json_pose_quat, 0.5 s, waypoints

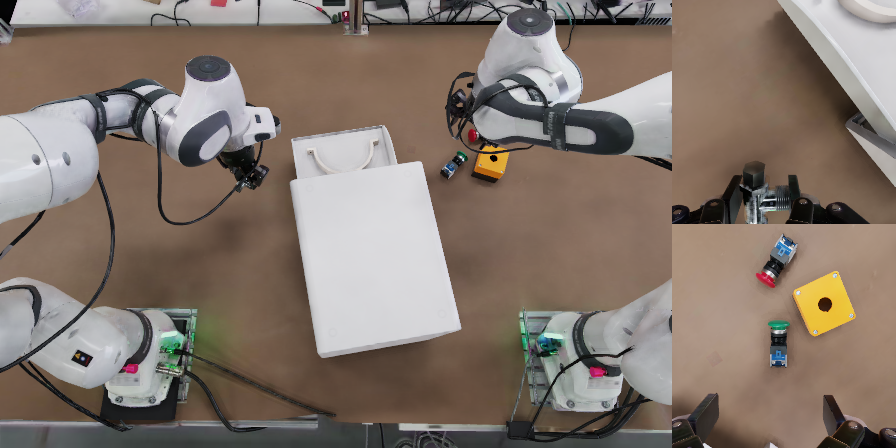R 465 -261 202, 0 0 -100, -70 -71 0, 84. L 357 267 186, -10 5 -99, -48 -88 1, 37. Camera -43 38 1056, 32 2 -95, 0 -100 -2
{"right": {"position": [0.465, -0.261, 0.202], "rotation": [0.001, 0.925, -0.380, 0.000], "gripper": 0.084}, "left": {"position": [0.357, 0.267, 0.186], "rotation": [0.011, -0.967, 0.248, 0.052], "gripper": 0.037}}

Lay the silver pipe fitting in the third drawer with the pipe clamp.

{"right": {"position": [0.465, -0.261, 0.203], "rotation": [0.002, 0.925, -0.381, 0.000]}, "left": {"position": [0.409, 0.182, 0.186], "rotation": [0.006, -0.995, 0.067, 0.068], "gripper": 0.000}}
